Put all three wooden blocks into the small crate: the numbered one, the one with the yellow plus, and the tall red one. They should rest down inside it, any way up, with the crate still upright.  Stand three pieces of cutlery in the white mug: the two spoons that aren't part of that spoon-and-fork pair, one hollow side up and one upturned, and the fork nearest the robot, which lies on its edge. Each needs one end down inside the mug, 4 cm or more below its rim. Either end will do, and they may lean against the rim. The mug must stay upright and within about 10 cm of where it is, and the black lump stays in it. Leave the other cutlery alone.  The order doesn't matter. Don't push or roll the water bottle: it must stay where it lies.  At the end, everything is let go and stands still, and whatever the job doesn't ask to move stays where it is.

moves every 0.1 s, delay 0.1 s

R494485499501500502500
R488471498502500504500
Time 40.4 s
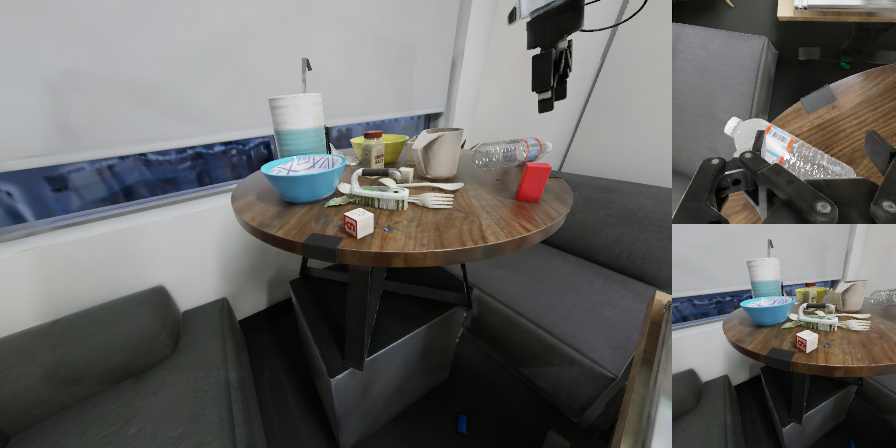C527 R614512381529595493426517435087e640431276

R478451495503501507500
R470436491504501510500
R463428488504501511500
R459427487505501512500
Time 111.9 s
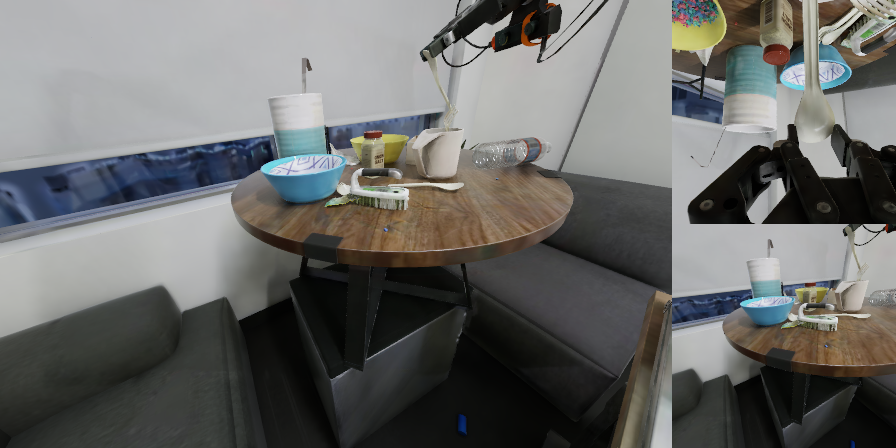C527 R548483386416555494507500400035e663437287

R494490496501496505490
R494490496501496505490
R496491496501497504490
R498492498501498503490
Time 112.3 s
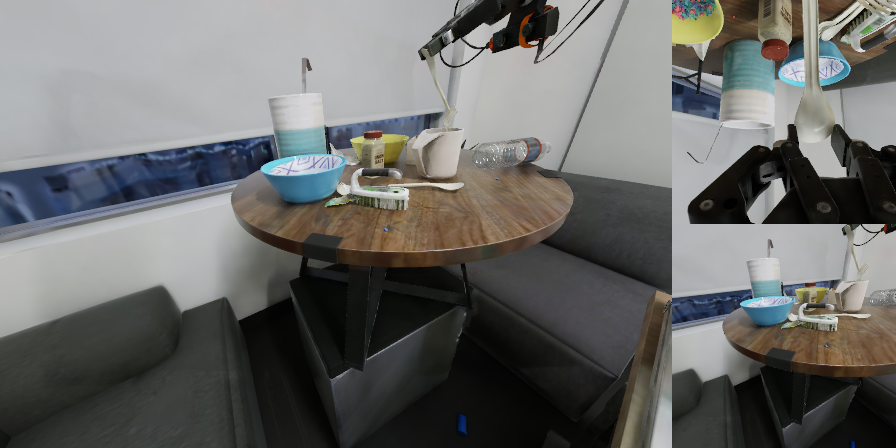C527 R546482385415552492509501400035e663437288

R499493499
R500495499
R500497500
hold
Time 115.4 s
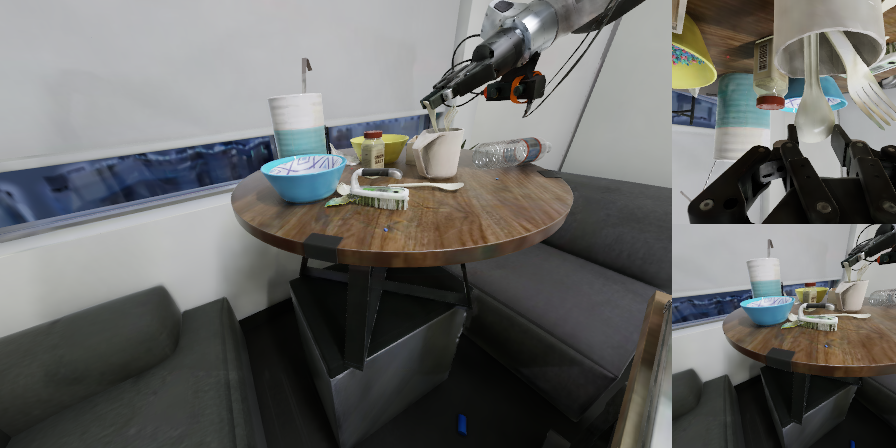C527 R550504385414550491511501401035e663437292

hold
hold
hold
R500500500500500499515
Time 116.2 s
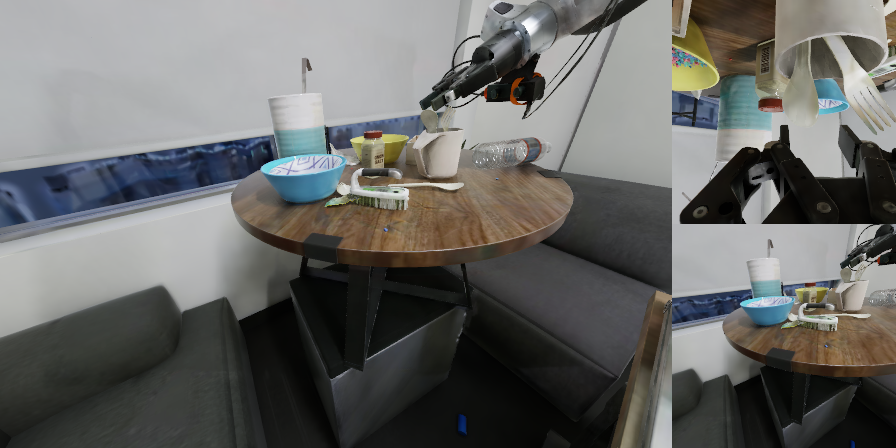C527 R550505385414551492510502401050e663437292

hold
hold
hold
hold
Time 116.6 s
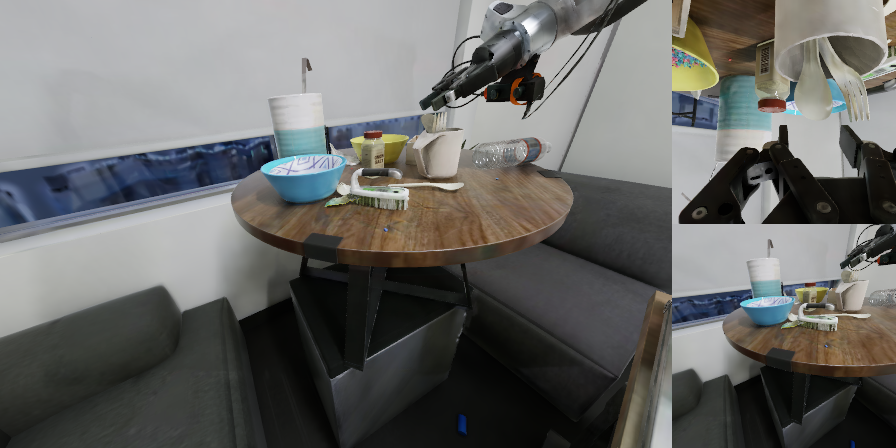C527 R550505385414551492510502401050e663437291

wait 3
R505485498
R508471496
R497471489498502492500
R486476482496504484500
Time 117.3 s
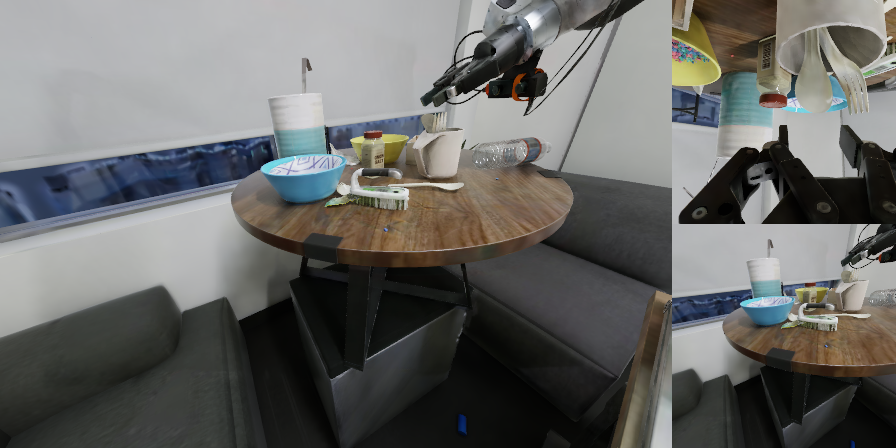C527 R550501385414551494509503400050e663437289

R478486480495506477478
R475495483495508473478
R476502489496510471480
R478507494496511471490
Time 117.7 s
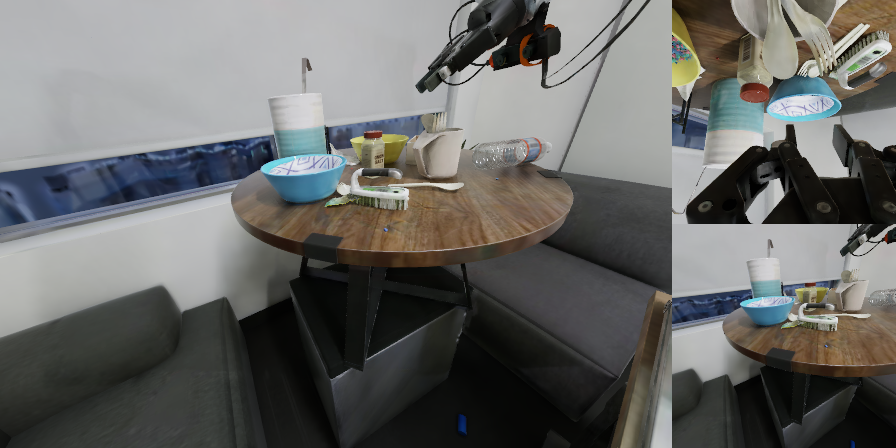C527 R543497376428569495505498400029e658435283

R479510497496511471500
R480512497495511470500
R483516498495511470500
R485518499495512470500
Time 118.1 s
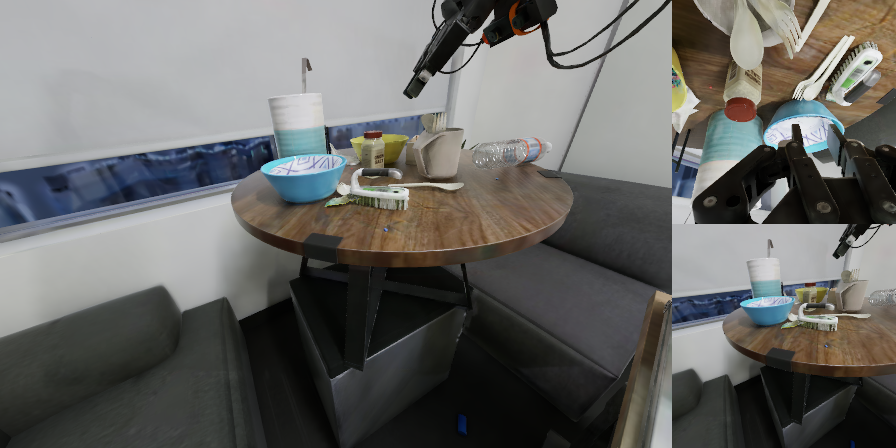C527 R536500371449586499495495400028e648432283

R489522502495512470500
R492524504496512470500
R497526507496512470500
R500526509497512470500
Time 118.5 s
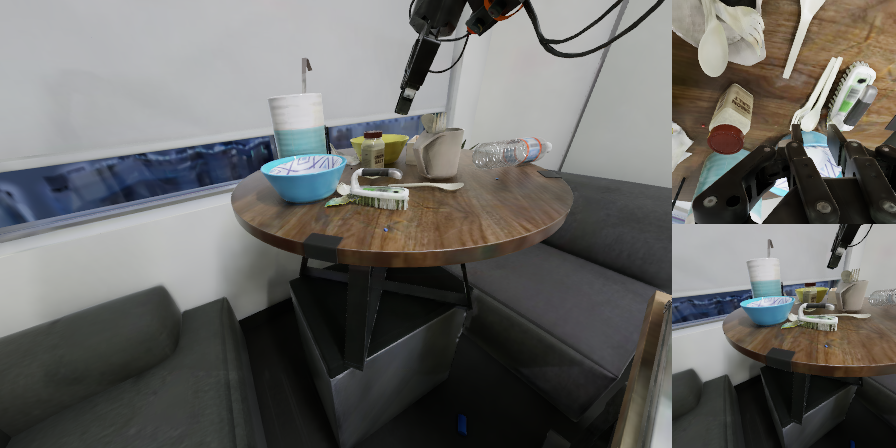C527 R533509368474597498485494401028e637431287

R503526511497512470500
R504525512498512470500
R505524512498512470500
R505524513498512470500
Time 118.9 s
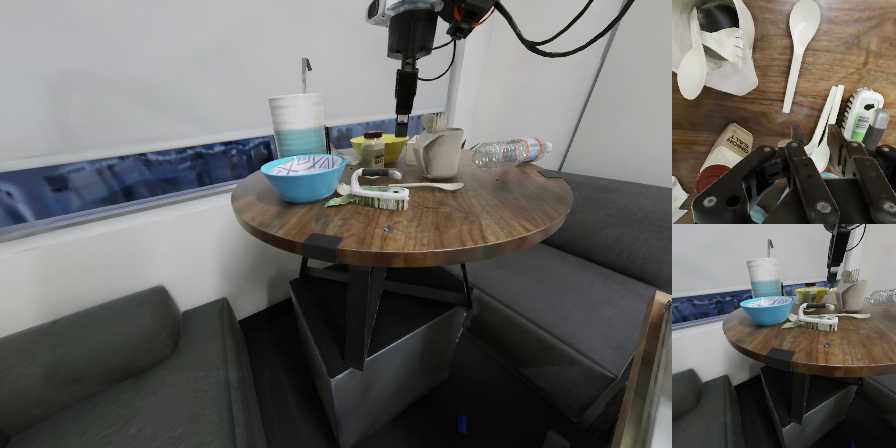C527 R534518367502600496475496403028e624431294

R505528513499512471500
R505532513500511472500
R503523512501509479500
R502522511502506486500
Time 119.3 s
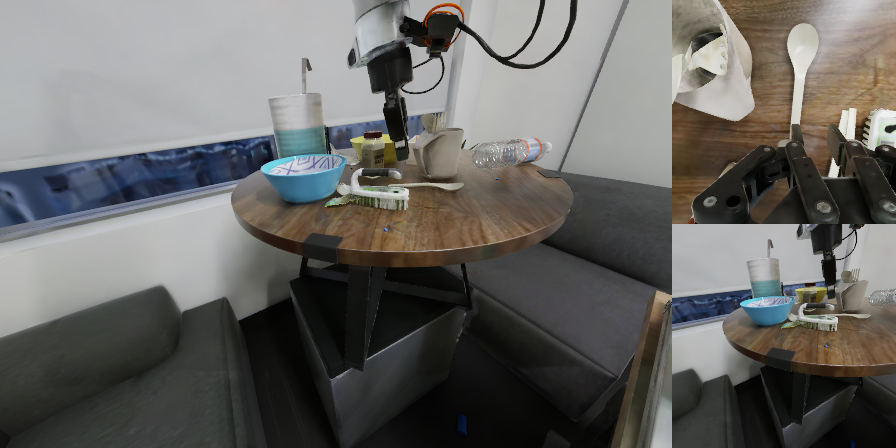C527 R536529367525596491467500406028e613434302

R503517510503505491500
R505514509504504494500
R505512508504503495500
R505511508505502497500
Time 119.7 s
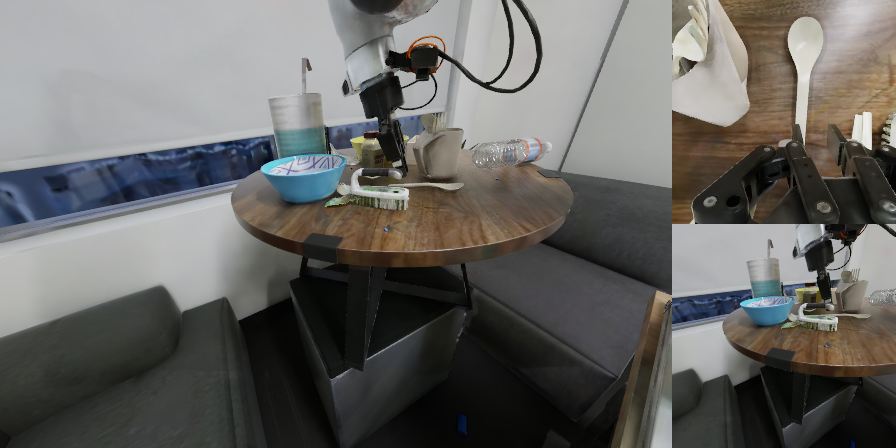C527 R536536367530595489465500406028e607436305

R505510508505502497500
R506509508505502497500
R506508508505503497500
R505508508505503497500
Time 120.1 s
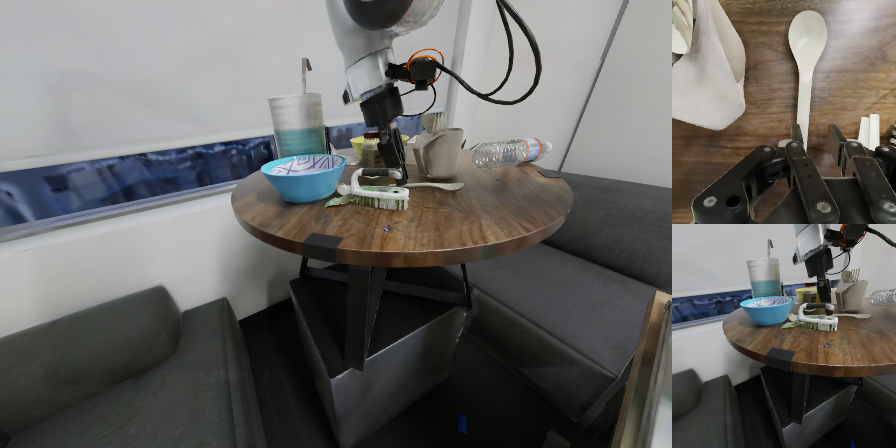C527 R536540367531595489466500406028e606437306

R505508508505503498500
R505507509505502498500
R505506509505502498500
R505506509504502498500
R505506508504502498500
R505506508504502498500
R505506508504502498500
R505506508504502498500
R505506508504502498500
R505506508504502498500
R505499508504502498500
R505491508504502498500
R505491508503503498506
R504492508502504499506
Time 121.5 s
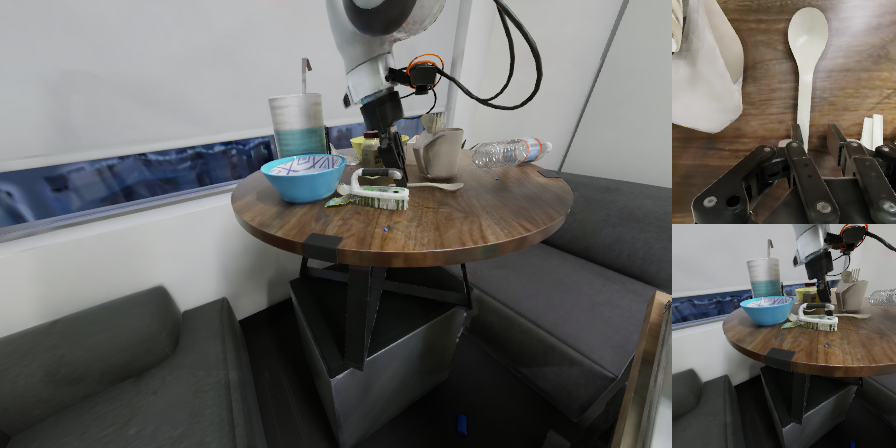C527 R536541367531595489465501406030e606437306

R504492508502504499505
R504492507502504499500
R502495506502503499500
R502498505502503499500
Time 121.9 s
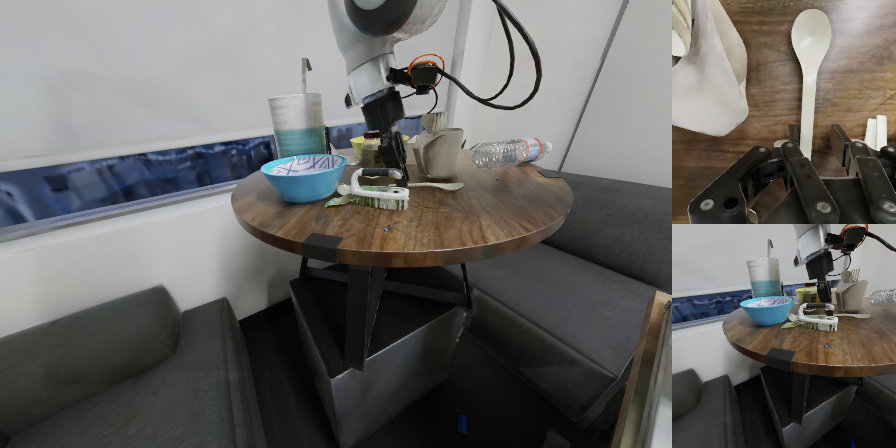C527 R537540368530595489464501407035e606437306

R501501504502503499500
R501504504502503499500
R501507504501502499500
R501507504
R501506504
R501505504502502499500
R501503504502502499500
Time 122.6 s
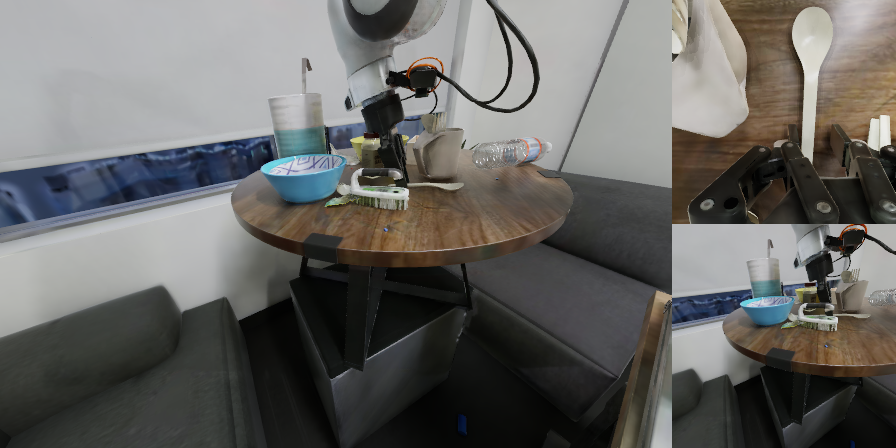C527 R537542368531594489464501407035e606437307

R501503504502502499500
R501503504
R501503503
R501503503
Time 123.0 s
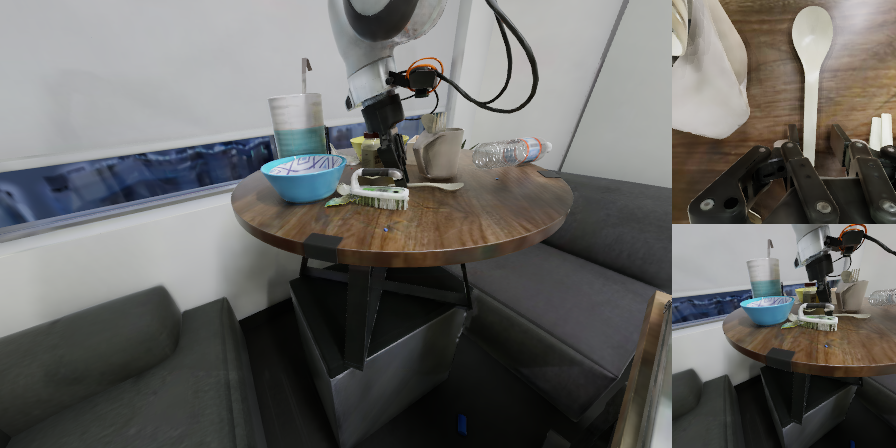C527 R537542369531595489462501407035e606437307

R501503502
R501503502
R501503502501500499465
R501503502501500499465
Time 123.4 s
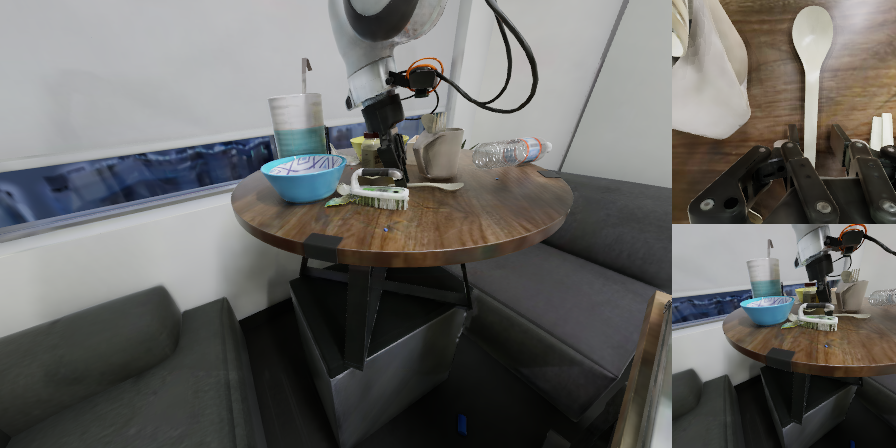C527 R537542369530595489462501407032e606437307

R501503502501500499467
R502504502501500499476
R503504501501500499486
R502504501500499499489
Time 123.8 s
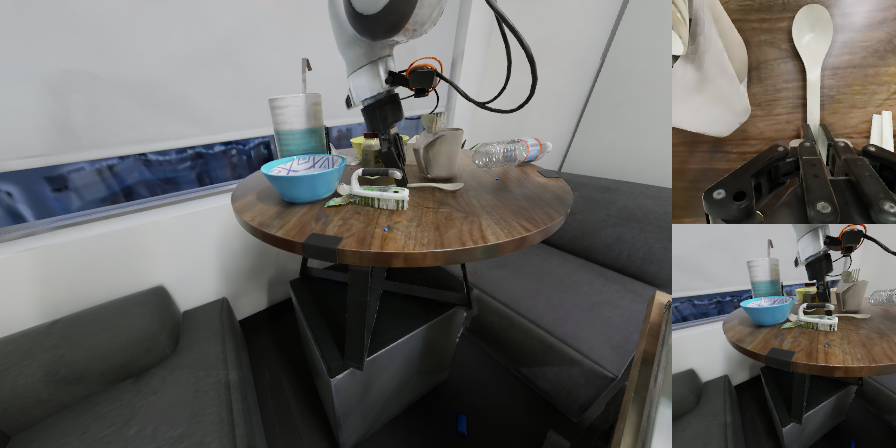C527 R537541369530595489462502408011e606437307

R503504501500499499489
R503504501500499499489
R502504501
R502504501
R502504501
R502504501
R500495498
R497486495
R495477492
R492468489
R493459488
R494454489
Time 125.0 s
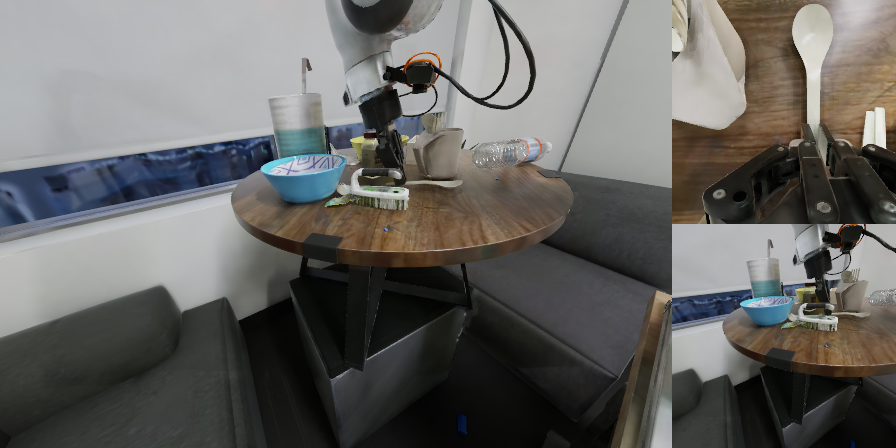C527 R535538368530595490462502407011e606437306

R496448490500497503490
R497444491499494507490
R499439490498490513490
R500435489497485518490
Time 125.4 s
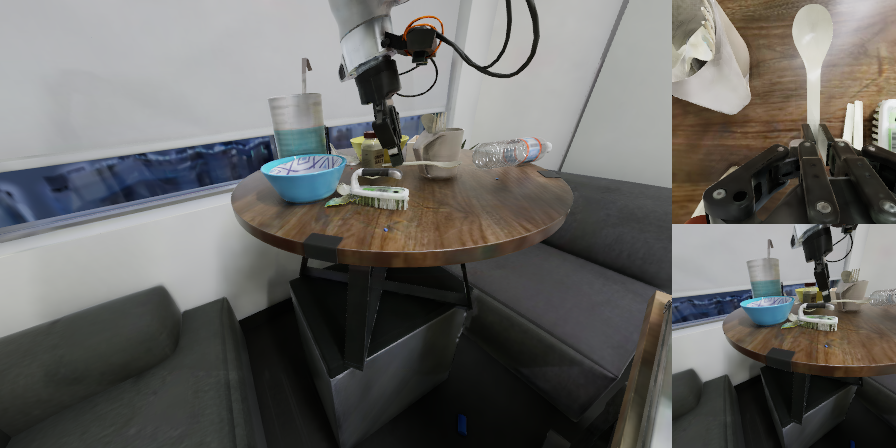C527 R533526368526596493465502406011e610435303

R502433489496483521490
R504433490496481523490
R504436490496481524490
R504440490497480525490
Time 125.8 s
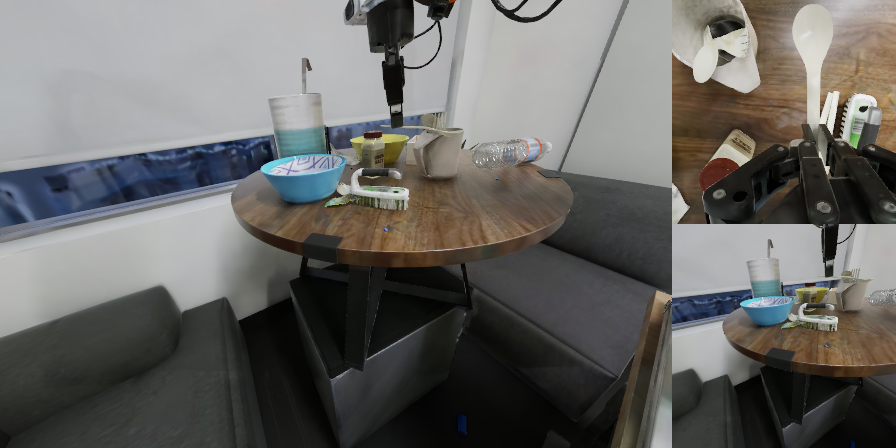C527 R532507367507599492480494402011e620432297

R504442491497480525490
R505443491497480525490
R506443493498480525490
R507442495498480525490
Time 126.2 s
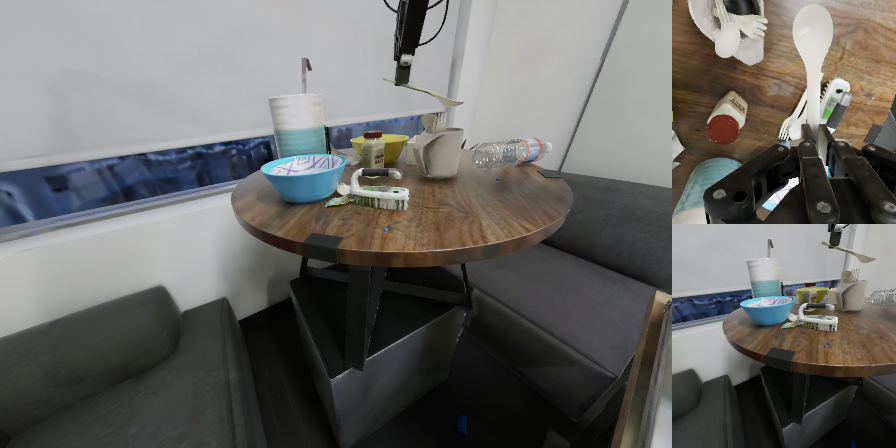C527 R533491368485598489498488401011e629431292

R511443499499480525490
R515443502499480525490
R522448507499479525490
R528452510499479525490
